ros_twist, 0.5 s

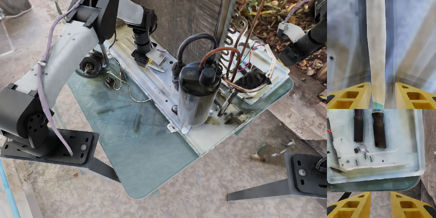R 424 -327 154, 18 17 -97, 65 -76 -1, 19. L 474 203 28, -2 1 -100, -91 42 2, 24. Camera -89 7 722, 44 12 -89, 13 -99 -7

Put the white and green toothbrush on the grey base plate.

right_twist: {linear: {x: 0.000, y: 0.000, z: 0.000}, angular: {x: 0.00, y: 0.00, z: 0.00}}
right_gripper: {position: 0.020}
left_twist: {linear: {x: -0.037, y: 0.003, z: 0.125}, angular: {x: 0.00, y: 0.03, z: 0.01}}
left_gripper: {position: 0.024}
